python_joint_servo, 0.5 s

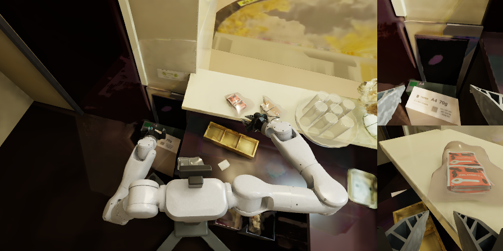R joints -37 11 23 -113 79 16 22, 437 -303 261, 68 47 -56, 57 -82 0, 30. L joints 98 -55 -81 -125 -51 52 29, 450 201 134, 78 -10 -61, -14 -99 -2, 83. Camera -126 34 1279, 46 -2 -89, -4 -100 0
right.servo_j([-0.649, 0.184, 0.401, -1.971, 1.371, 0.286, 0.379])
right.gripper.move(0.030)
left.servo_j([1.714, -0.961, -1.416, -2.187, -0.890, 0.899, 0.503])
left.gripper.move(0.083)

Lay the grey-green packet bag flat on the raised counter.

right.servo_j([-0.647, 0.235, 0.396, -1.991, 1.381, 0.273, 0.407])
